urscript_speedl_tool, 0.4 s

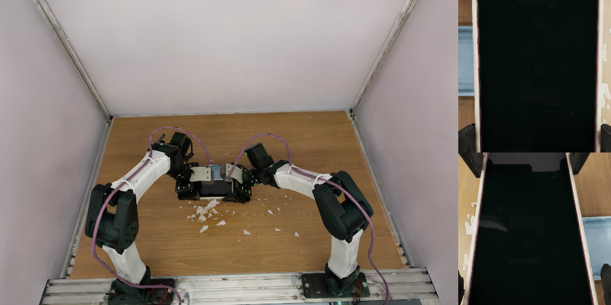R -27 865 440, -79 62 -1, 0 1 100, 88. L -129 859 436, 36 93 -1, 3 -2 -100, 76. Camera 952, -1 82 57, 100 2 0

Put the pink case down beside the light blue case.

speedl(in_tool([-0.003, 0.003, 0.002, -0.01, 0.00, 0.00]), a=5) # right
rq_move(13) # right
speedl(in_tool([0.000, 0.000, 0.000, 0.00, 0.00, 0.00]), a=5) # left
rq_move(151) # left
